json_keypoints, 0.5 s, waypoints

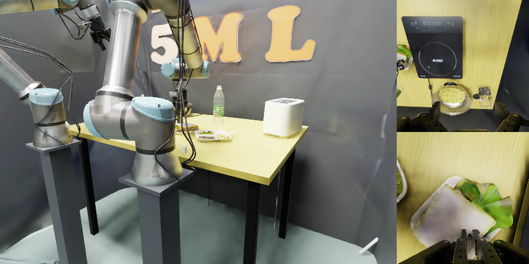R 504 -14 49, 0 0 -100, -24 97 0, 13. L 381 361 424, 49 -2 -87, -1 100 -3, 88. Camera -479 -763 311, 81 52 -25, 54 -84 0
{"right": {"points": [504.1, -13.6, 169.3, 508.5, -29.9, 49.3, 500.4, 2.5, 49.2]}, "left": {"points": [322.4, 363.3, 529.3, 380.3, 414.6, 422.9, 381.2, 307.1, 425.9]}}

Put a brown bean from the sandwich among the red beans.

{"right": {"points": [503.2, -13.6, 167.9, 506.1, -23.4, 47.9, 501.3, -3.9, 47.9]}}
